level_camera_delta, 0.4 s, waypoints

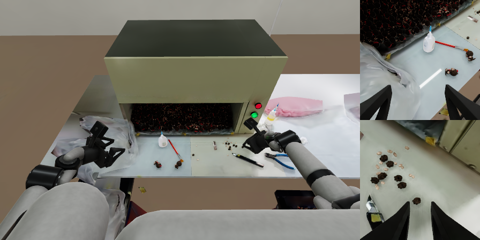R 310 681 497, -34 82 46, 81 1 58, 25. L -239 544 389, 53 53 66, 77 2 -64, 63. Base. Camera 717, 0 72 69, 100 1 0

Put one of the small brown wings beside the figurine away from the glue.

R500505502500500500499 L500500500500500500501
